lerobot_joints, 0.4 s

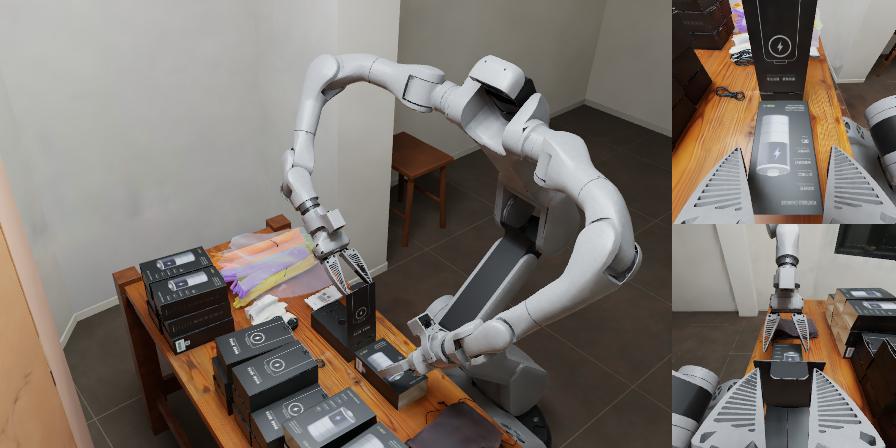R joints 59 -70 -153 -109 51 20 37, 369 -69 222, -4 83 -56, 100 5 0, 67. L joints -45 68 147 -109 -42 -6 -25, 360 111 94, 2 -66 -75, -100 -4 1, 113. Base. Head 0 49. Camera 1180 1017 1353, -47 -68 -56, -83 56 0
{"right_j1.pos": 58.8, "right_j2.pos": -69.7, "right_j3.pos": -153.2, "right_j4.pos": -108.9, "right_j5.pos": 51.1, "right_j6.pos": 20.4, "right_j7.pos": 36.9, "right_grip.pos": 56, "left_j1.pos": -45.5, "left_j2.pos": 68.2, "left_j3.pos": 146.5, "left_j4.pos": -109.1, "left_j5.pos": -42.2, "left_j6.pos": -6.5, "left_j7.pos": -25.0, "left_grip.pos": 94, "forward.pos": 0.0, "left.pos": 0.0, "turn_left.pos": 0.0, "pan.pos": 0.0, "tilt.pos": 49.1}

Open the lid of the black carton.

{"right_j1.pos": 56.7, "right_j2.pos": -68.4, "right_j3.pos": -152.4, "right_j4.pos": -108.9, "right_j5.pos": 51.8, "right_j6.pos": 21.5, "right_j7.pos": 35.1, "right_grip.pos": 55, "left_j1.pos": -46.1, "left_j2.pos": 67.8, "left_j3.pos": 146.8, "left_j4.pos": -108.9, "left_j5.pos": -42.4, "left_j6.pos": -6.8, "left_j7.pos": -24.8, "left_grip.pos": 95, "forward.pos": 0.0, "left.pos": 0.0, "turn_left.pos": 0.0, "pan.pos": 0.0, "tilt.pos": 49.0}
